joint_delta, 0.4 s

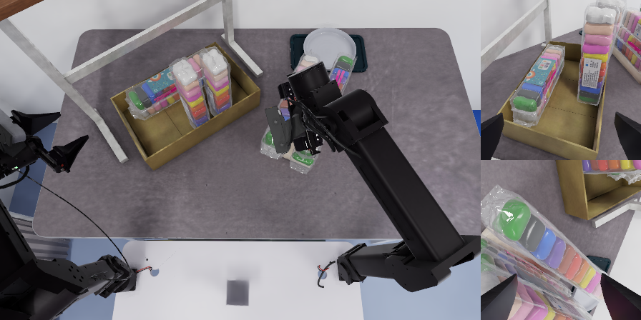R joints 29 87 97 -67 6 -82, 339 -144 273, 51 15 -85, 80 26 53, 71. L joints 41 79 78 -67 67 67, 314 348 299, 69 -60 -40, -65 -76 0, 88. Camera 10 -20 868, 35 0 -94, -4 -100 -1

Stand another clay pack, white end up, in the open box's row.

R491505510418581248507
